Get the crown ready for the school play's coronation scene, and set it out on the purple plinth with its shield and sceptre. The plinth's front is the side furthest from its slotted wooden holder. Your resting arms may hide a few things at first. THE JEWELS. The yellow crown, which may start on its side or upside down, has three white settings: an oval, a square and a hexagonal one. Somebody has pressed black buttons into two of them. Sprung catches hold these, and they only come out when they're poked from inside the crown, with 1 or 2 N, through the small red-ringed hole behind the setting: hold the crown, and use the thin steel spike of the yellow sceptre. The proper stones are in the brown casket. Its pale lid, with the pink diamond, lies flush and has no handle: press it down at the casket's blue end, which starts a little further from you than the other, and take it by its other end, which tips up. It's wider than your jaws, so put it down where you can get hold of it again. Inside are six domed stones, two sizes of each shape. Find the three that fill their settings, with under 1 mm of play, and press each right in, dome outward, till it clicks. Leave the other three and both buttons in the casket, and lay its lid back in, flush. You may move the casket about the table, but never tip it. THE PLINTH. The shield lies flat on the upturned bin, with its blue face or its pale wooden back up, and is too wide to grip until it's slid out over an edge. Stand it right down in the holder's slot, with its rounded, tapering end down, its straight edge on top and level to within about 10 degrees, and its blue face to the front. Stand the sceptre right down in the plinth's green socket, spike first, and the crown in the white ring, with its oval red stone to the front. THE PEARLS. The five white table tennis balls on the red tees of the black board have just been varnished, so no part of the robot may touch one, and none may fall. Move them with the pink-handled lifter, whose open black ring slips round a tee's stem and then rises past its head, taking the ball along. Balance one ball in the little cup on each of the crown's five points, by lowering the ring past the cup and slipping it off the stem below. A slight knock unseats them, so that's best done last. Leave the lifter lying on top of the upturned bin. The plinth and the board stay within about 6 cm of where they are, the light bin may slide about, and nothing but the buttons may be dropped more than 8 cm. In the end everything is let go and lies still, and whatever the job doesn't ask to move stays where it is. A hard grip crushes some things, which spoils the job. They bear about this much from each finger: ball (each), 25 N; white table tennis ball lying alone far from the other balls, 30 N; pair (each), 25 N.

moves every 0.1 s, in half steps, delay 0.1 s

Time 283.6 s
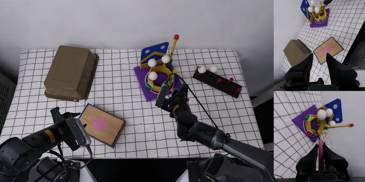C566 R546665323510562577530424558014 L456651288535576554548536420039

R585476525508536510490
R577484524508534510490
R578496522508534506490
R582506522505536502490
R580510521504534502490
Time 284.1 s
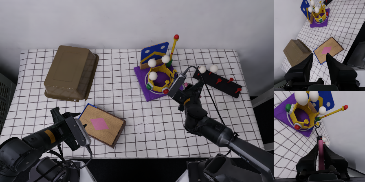C566 R560663327523560577545423546014 L456651288535576554548536420039

R581520519502534501490
R582530517500534500490
R580532517498534499490
R577540513495532498490
R575546510493530497490
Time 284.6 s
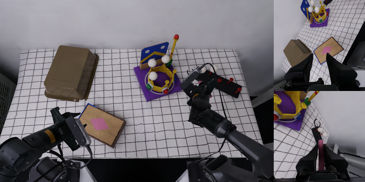C566 R578671331543561567555424535014 L456651288535576554548536420039

R576552506491530496490
R553536504495522498490
R542540504495518498490
R538546504495516498490
R531538503495512498490
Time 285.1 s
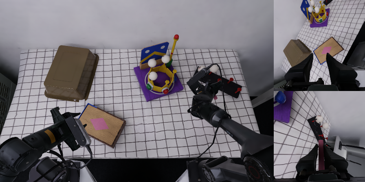C566 R587679332552563558557424531014 L456651288535576554548536420039

R520536505496508498490
R511534509
R507534508
R506524505
R507518503
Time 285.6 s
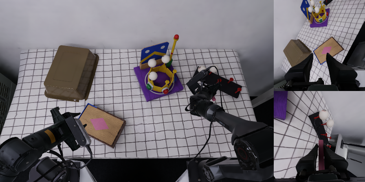C566 R588687334553564555558425531014 L456651288535576554548536420039

R509516504
R509516504
R509516504
R510516502
R510516502
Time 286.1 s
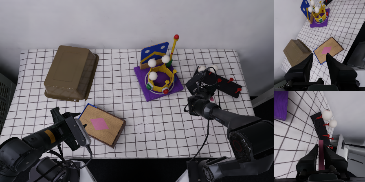C566 R588691335553564555558425531014 L456651288535576554548536420039

R509510500
R509504500
R510500498
R510500498
R510500498
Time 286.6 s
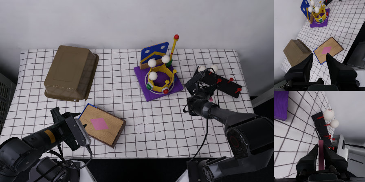C566 R588692335553564555558425531014 L456651288535576554548536420039

R510500498
R508498497
R505498498
R503498499
hold
R503498499
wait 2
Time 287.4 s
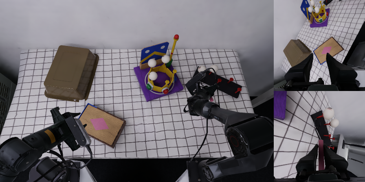C566 R589692335554564555558425531014 L456651288535576554548536420039

hold
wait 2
R501500512502500501490
R503502523504502500490
R501500522
R498494530
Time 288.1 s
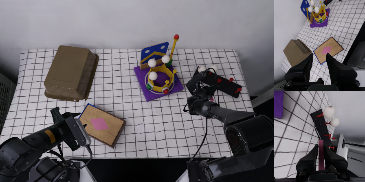C566 R590693336555564554558424530014 L456651288535576554548536420039

R497492531
R497492531
R496494523
R496494523
R496494523
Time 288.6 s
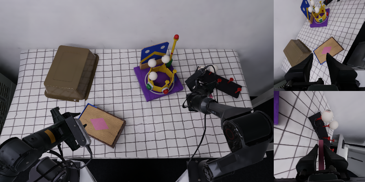C566 R590693340556563554558424529014 L456651288535576554548536420039

R497494527
R497494527
R495494520
R494496513
R496498509
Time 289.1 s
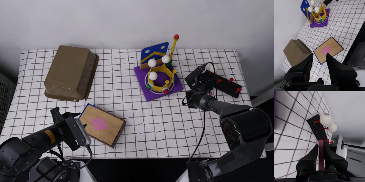C566 R590692343556562555557423529014 L456651288535576554548536420039

R496498509
R494498508
R494496508
R495498506
R497500503
hold
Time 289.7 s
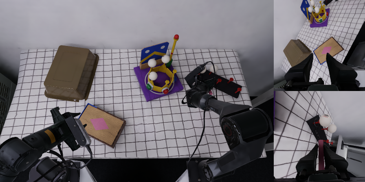C566 R589692344555562555558423529014 L456651288535576554548536420039

hold
hold
hold
R497490501
R495480502
R495470502
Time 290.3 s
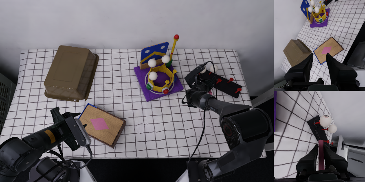C566 R589692344555563555558424529014 L456651288535576554548536420039

R495462502
R497458501
R499456497
R495442496501498498490
R491430496
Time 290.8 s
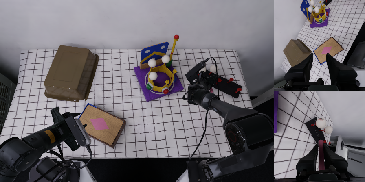C566 R589685344554564555559425529014 L456651288535576554548536420039

R458422492499484497490
R425422486499472497490
R412432482499466497490
R415442479498466499490
R425450477500470500490
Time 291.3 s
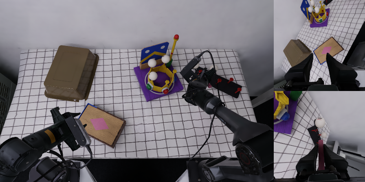C566 R575671343544564563552424540014 L456651288535576554548536420039

R451466482500480500490
R458470481501482498490
R460472482501482498490
R461472480500484500490
R464474482500484500490
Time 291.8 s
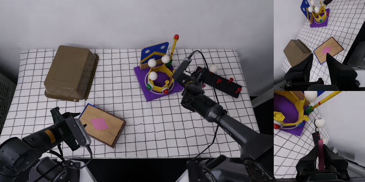C566 R565665339534564569546425547014 L456651288535576554548536420039

R472478485500488500490
R483482490502492501490
R488492492
R490502493502496501490
R490508493
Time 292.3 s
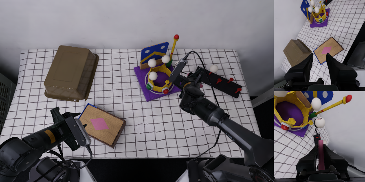C566 R561664337530564570543425550014 L456651288535576554548536420039

R490512493502496501490
R490514493503494499490
R490514493501494498490
R491508496
R493506497
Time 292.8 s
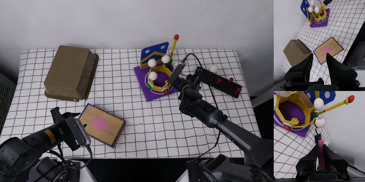C566 R560665336529564571543425551014 L456651288535576554548536420039

R495504498
R495504498
R495504498
R495504498
R496504498
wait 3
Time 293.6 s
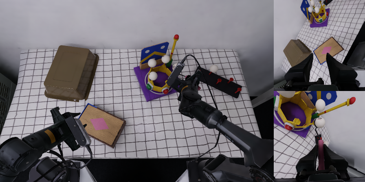C566 R560666336528564571542425551014 L456651288535576554548536420039

hold
R498508499
R494516499501498503490
R494524499
R496528500
R497528501
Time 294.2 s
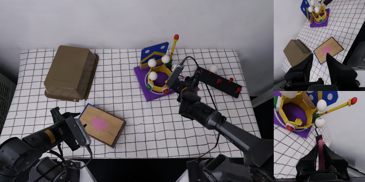C566 R559669336527564572542425551014 L456651288535576554548536420039

R499528502
R502528496
R505526494
R511516481
R514508473
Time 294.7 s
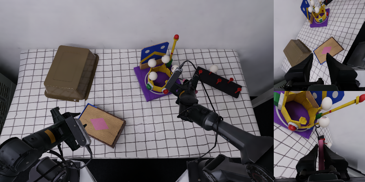C566 R559674335526564572542425551014 L456651288535576554548536420039

R517498468
R519488467
R518472469
R519460471
R522450475497506497490
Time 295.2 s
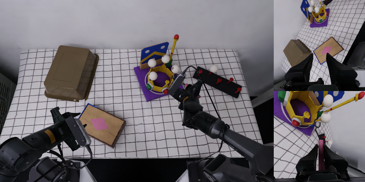C566 R561671329524564573542425551014 L456651288535576554548536420039

R525444478497508497490
R530462492498514499490
R536484503497520501490
R544504513497528501490
R555516520497536501490
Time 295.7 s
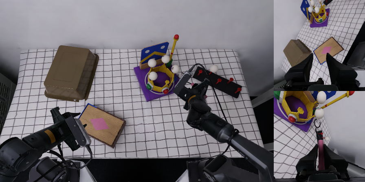C566 R567666328532565569546426548014 L456651288535576554548536420039

R569526522497544501490
R579530525499550502490
R557518519500536500490
R561518516503536499490
R569522518503540499490
